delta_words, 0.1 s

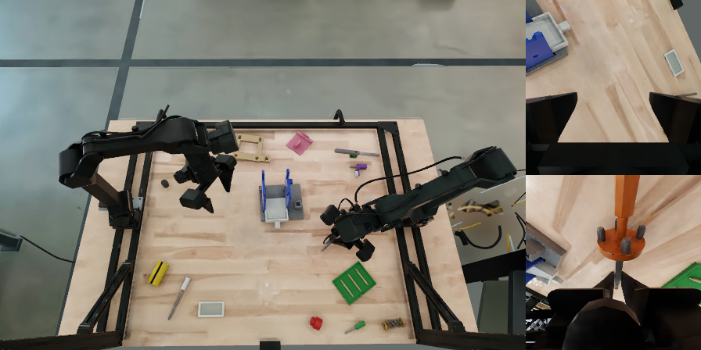R 230 983 227, -41 91 -9, 69 25 -67, 9. L -113 813 300, 27 86 -43, -46 -28 -84, 79. Camera 1027, 1 91 42, 100 -1 0

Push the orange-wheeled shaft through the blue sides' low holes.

R left 4 up 1 near 3 tipnear 1 close 9 L right 0 open 1
